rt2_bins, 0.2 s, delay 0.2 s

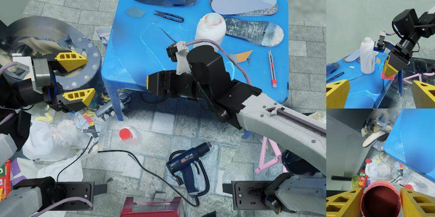R 304 13 652, 37 77 -52, 38 -64 -67, 42. L 270 167 756, 30 -95 -1, -95 -30 -1, 72. Camera 52 -13 1223, 29 1 -96, -1 -100 -2

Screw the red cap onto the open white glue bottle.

0 119 123 143 168 144 115 171 127 105 128 127 126 125 59
